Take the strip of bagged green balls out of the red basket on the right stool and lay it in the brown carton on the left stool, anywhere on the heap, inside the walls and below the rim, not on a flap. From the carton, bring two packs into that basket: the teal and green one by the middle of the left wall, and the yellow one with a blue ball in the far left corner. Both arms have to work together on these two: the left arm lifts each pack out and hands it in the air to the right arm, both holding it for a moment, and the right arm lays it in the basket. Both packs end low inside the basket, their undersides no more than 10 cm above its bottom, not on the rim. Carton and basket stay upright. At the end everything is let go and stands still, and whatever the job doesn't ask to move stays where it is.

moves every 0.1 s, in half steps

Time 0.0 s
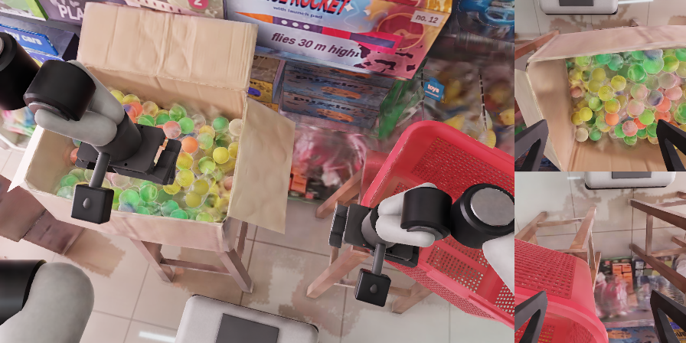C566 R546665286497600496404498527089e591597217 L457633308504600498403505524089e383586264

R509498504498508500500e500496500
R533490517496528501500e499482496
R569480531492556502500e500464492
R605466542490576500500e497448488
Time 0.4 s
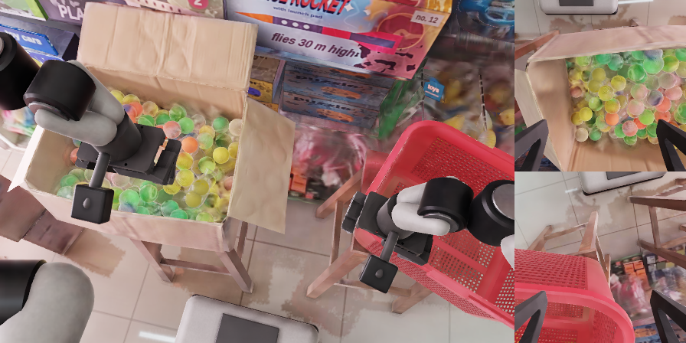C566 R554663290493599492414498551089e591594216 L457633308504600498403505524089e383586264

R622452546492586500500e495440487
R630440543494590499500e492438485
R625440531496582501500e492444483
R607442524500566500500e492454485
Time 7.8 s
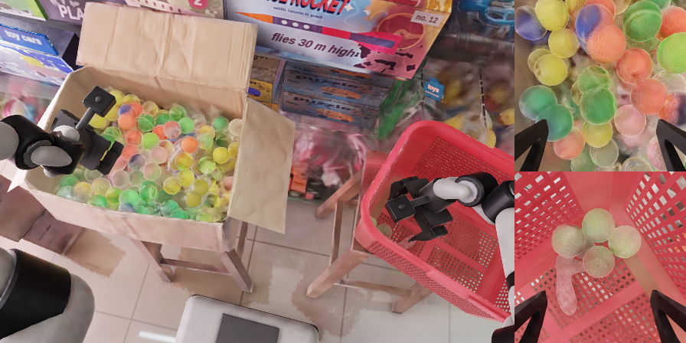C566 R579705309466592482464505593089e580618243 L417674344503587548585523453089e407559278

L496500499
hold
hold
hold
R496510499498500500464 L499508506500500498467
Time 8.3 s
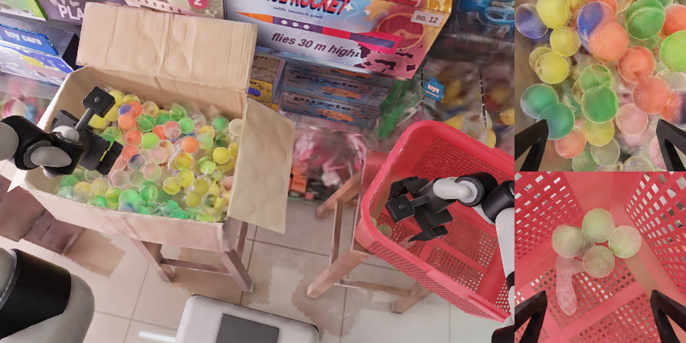C566 R579705309466592483464505593082e580618243 L416674344502587549585524453083e407559278

R491522496496500501464 L498516511499500494467
R486530493496498501478 L499522513498500492481
R486528491 L509518512500502492500
R487528491496500501500 L511516510500502492500
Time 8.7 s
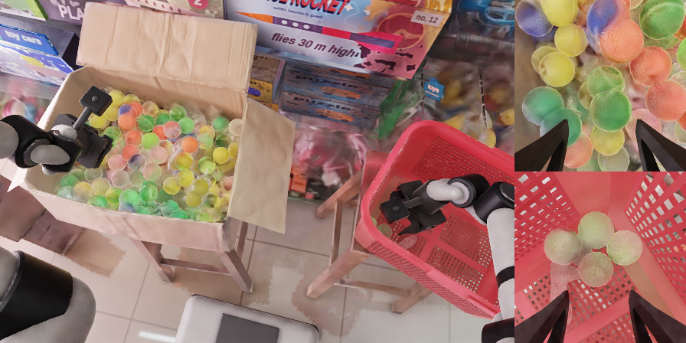C566 R577709309466592481463506593051e578620245 L414677347503587548586522454055e407562280

R488530493 L511518510499502494500
R486532493496500501500 L509518512
R485532489e487512513 L511520510
R485532489 L510524508
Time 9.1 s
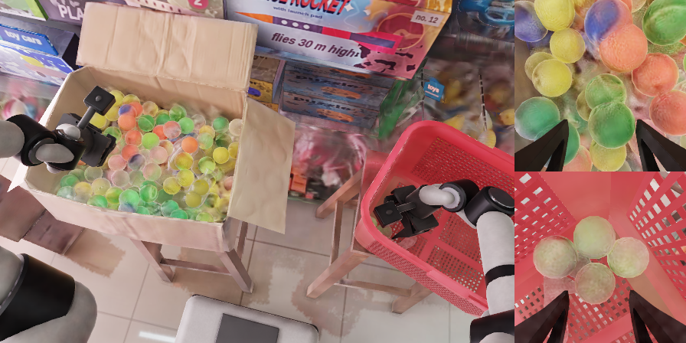C566 R575714308466592480464507593052e576623246 L415681349504587549586522453055e406566282

R490524492 L510518506
R493510498500500502460 L506510501499500496460
R498504499500500502460 L504504499499500496460
R501504496498500500463 L506504499500500498460
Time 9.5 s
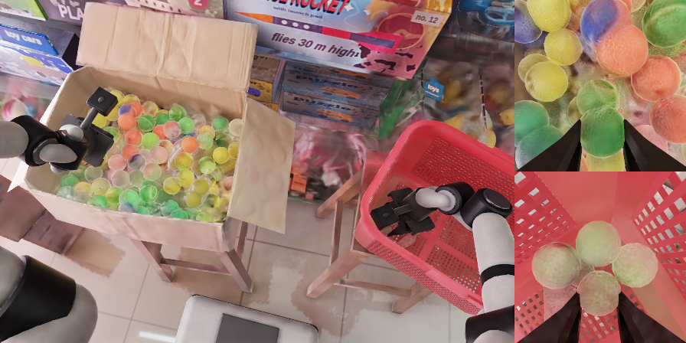C566 R574716308465592480463506593029e576623247 L415682350505587549586521453031e406567282

R499504496498500500472 L506502501500500498469
R497504497498500500472 L506502499500500498469
R497504497498500500472 L504502499500500498469
R508462500 L507476496
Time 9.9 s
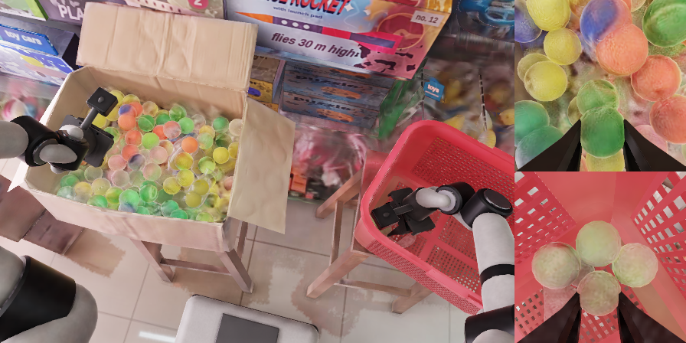C566 R574715307465591479463507593029e576622246 L415682350505587548586521453031e406566282

R520420505 L510448491
R529388509501510498490 L511428493
R535376516505522495490 L512424497
R528380504501528496490 L509428496
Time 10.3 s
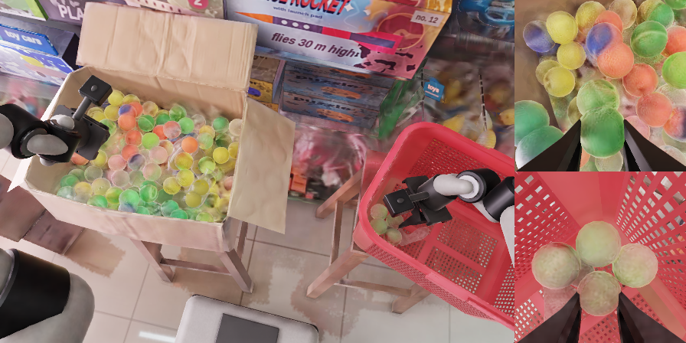C566 R576696308462591482471507596029e583610240 L417670348506587549586520453031e407558277

R526388496499530496490 L508430498
R520386499501528496490 L504432499504516499490
R519382504503528495490 L503436497505530497490e495462452
R511382503503528497490 L501436498506536499490e490466449
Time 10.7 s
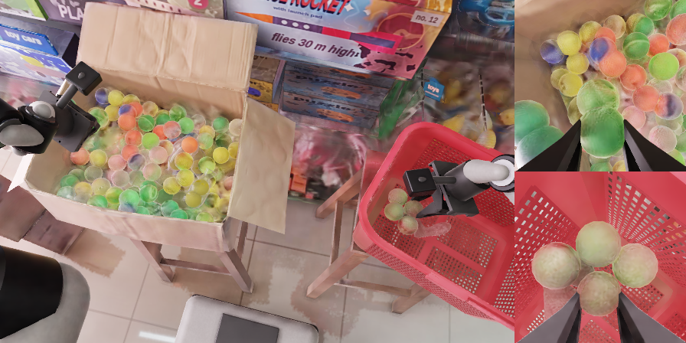C566 R577675308460591489491508599029e587594231 L417658347513587548579520442031e408549269

R504384501501530498490 L509430502507536496490
R484390504501526498490 L506430501509536496490
R468394506501522498490 L504430499509536496490
R447404509504518499490 L498428500508534498490
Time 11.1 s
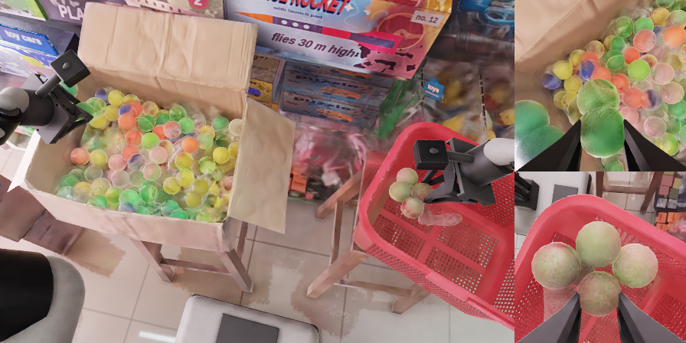C566 R572654309459591495508509599029e586581224 L420646346530583546563519425031e408544261

R436412509504516499490 L496426501508534500490
R428418509502514500490 L496428499510536500490e492486459
R426420510502514500490 L498430499508536498490e487492462
R424420510501514498490 L502430500509534496490
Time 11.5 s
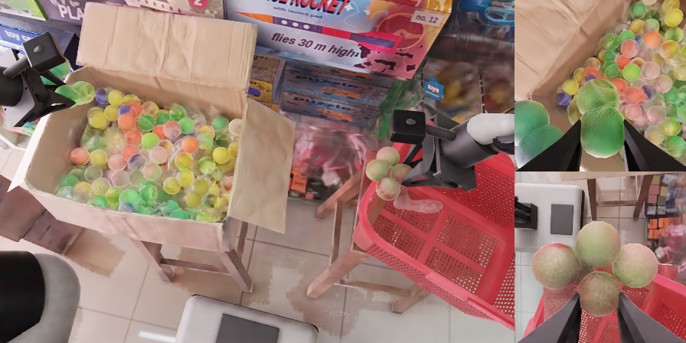C566 R558639310459591500519508598029e584573221 L419633346542581541543523412031e407541254

R424422510501514498490 L503432497509534496490
R449450508 L498460499504520499490
R483480504 L498484500502506501490
hold
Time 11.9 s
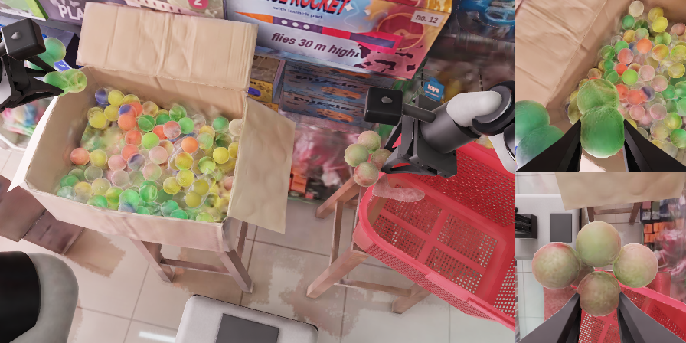C566 R549630312460592502522507597029e583570222 L418626346547579539533525409031e406541252

R504500499
hold
hold
hold
hold
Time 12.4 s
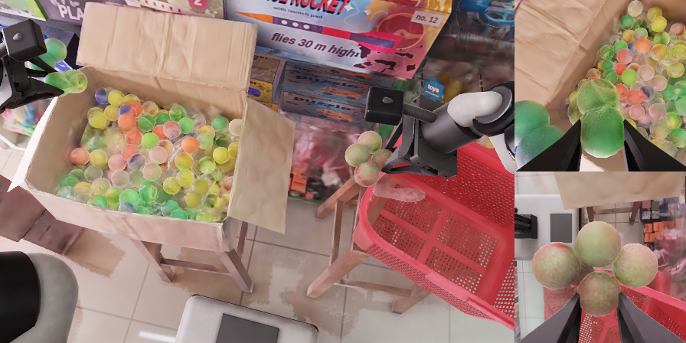C566 R549630311460592503523507597029e583570222 L418626346547579538532525409031e406541252

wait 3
R497502503500498502490e501502506
R483508514500496502490e500508518
R464518529500492502490e497516540
R436530540503486503490e494524559
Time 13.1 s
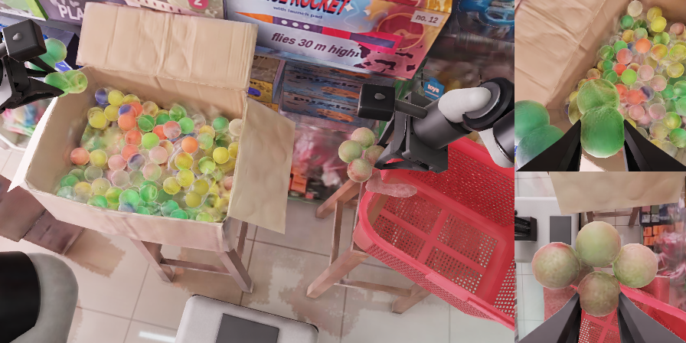C566 R545632315459591502520507598029e582572227 L418626346547579538532525409031e406541251

R415538549505482503490e489530573
R399540558505478505490e482536587
R378546558505476505490e472540595
R360548552505474505490e461542600
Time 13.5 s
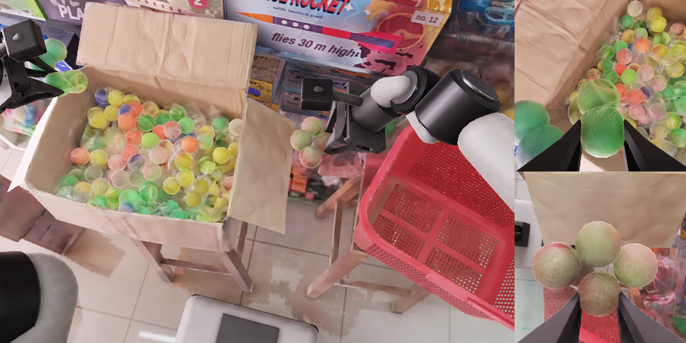C566 R526641326456590500508504600029e578578243 L418626346547579538532525409031e406541251

R343548546505472505490e448542601
R332544539507472504490e436540600
R326540528509470504490e426538592
R324534514509470504490e419536583
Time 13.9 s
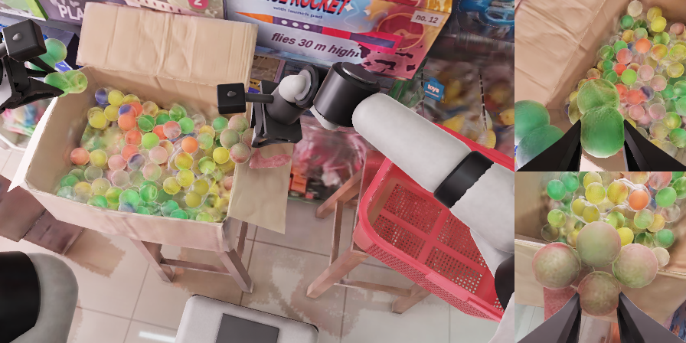C566 R494650333455589496490499599029e566586261 L418626346547579538532525409031e406541251

R328528505509472504490e415532574
R334522495509474504490e413526564
R347516488509476504490e416520551
R366510483509478502490e424516541
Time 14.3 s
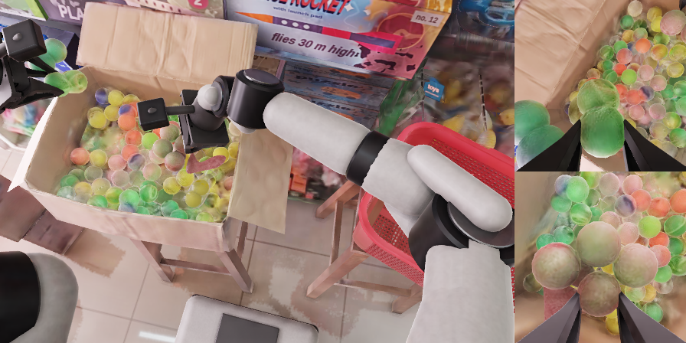C566 R464655332454588494474493596029e550590273 L418626346547579538532525409031e406541251

R390506481509482502490e435514530
R418504485507488502490e451510520
R450504489502492501490e470506511
R479502497e485504506
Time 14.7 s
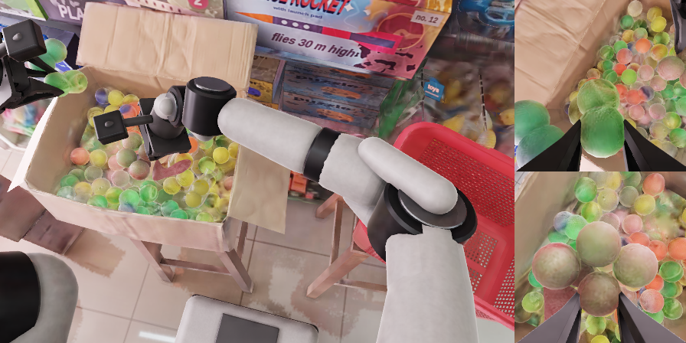C566 R450655329453588493467489594029e541592277 L418626346547579538532525409031e406541251

R494500499
hold
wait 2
R498514500
R498524500
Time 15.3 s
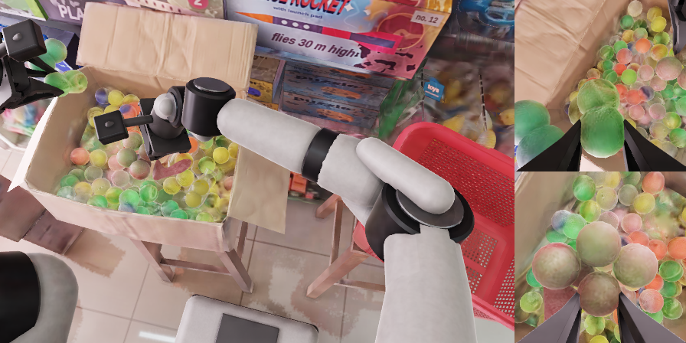C566 R451657330454588494467489594029e541593277 L418626346547579538532525409031e406541251

R497532497
R493528498
R491528498
R494528499
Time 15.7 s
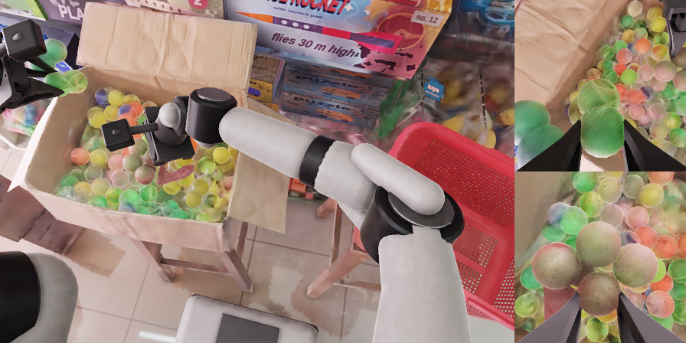C566 R451663330454589493467490594029e540596277 L418626346547579538532525409031e406541251

R493526498
R491524498
R491526498
R491528498
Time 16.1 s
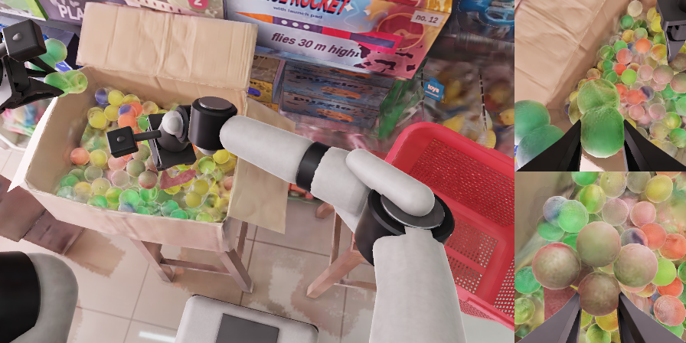C566 R451669330454589493467490594029e539599277 L418626346547579538532525409031e406541251

R493528498
R493528498
R493528498
R491516498
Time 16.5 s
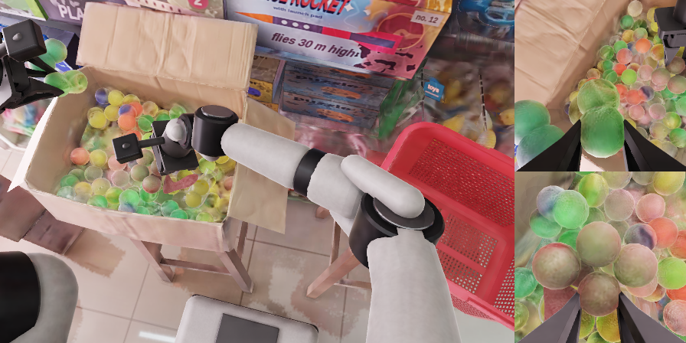C566 R451675330454589493467490594029e538602277 L418626346547579538532525409031e406541251

R491516498
R491520498
R493522498
R495510497500498502536
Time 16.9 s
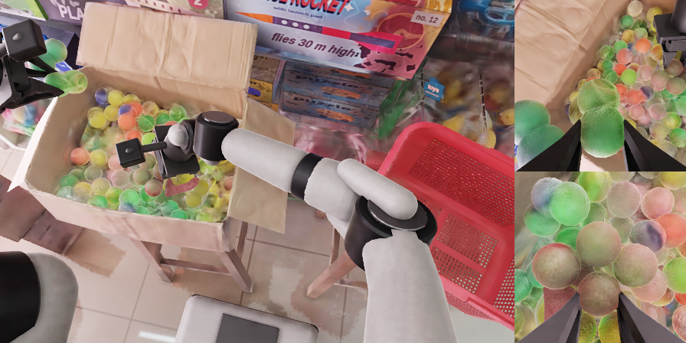C566 R451679330454589493467490594031e538604277 L418626346547579538532525409031e406541251

R492498500502498501536
R491496498502498501531
R493496498502498501511
R495498497
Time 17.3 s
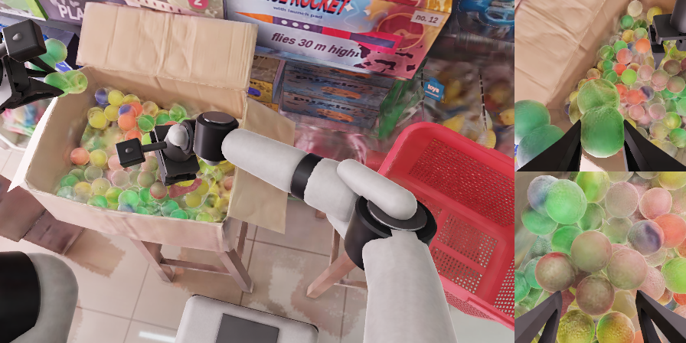C566 R450679330454588494467489594064e538605277 L418626346547579538532525409031e406541251

R495498497
R496498499
R504454501
R508410500
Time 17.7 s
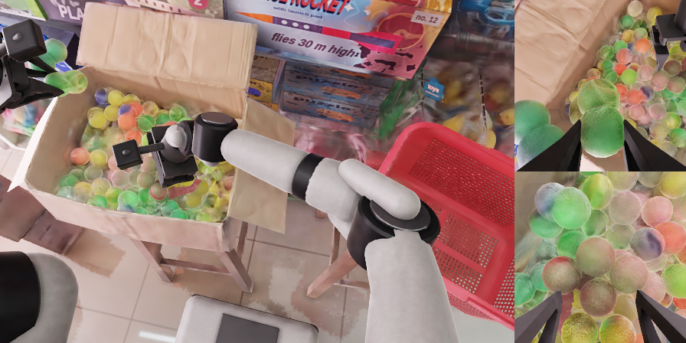C566 R449674328453588493466489593064e539603277 L418626346547579538532525409031e406541251

R516382508
R524386515
R533420510509498504500
R538442511521494509500
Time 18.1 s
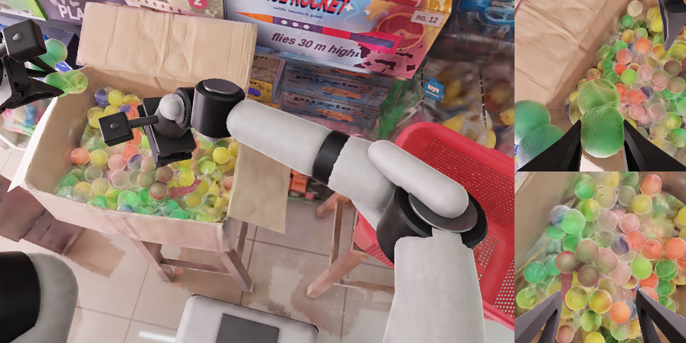C566 R453654330450587497464483592064e545592275 L418626346547579538532525409031e406541251

R547458517526494514500
R552462520530494515500
R555460522531494517500
R554458520531492517500
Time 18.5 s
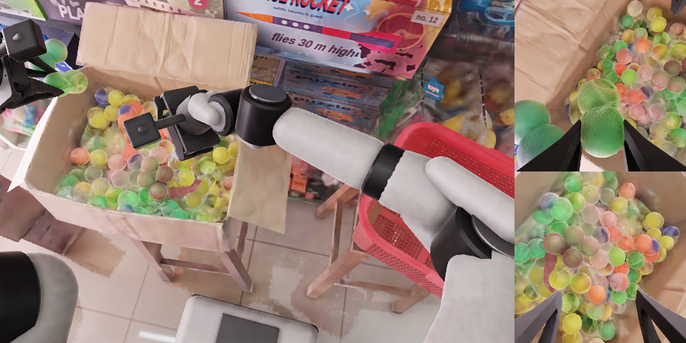C566 R461645332440579511461459583064e557590268 L418626346547579538532525409031e406541251

R554458520531492517500
R556462517529492518500
R554462518529492518500
R556462517531492517500
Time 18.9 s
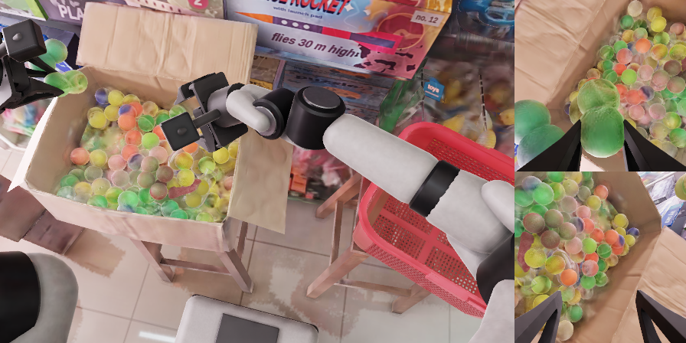C566 R470637335429567522462437568064e567590261 L418626346547579538532525409031e406541251

R553462516531492517500
R553462516529492518500
R553462516529492518500
R553462516529492518500
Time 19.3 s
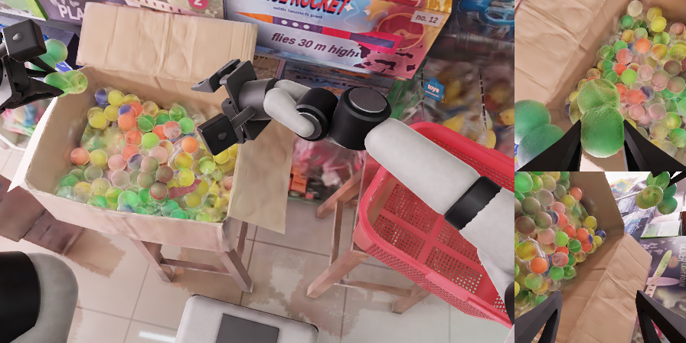C566 R479628337419551529467419548064e573591256 L418626346547579538532525409031e406541251

R558466519529494516500
R556466519529494516500
R536482514517498510500
R518500508
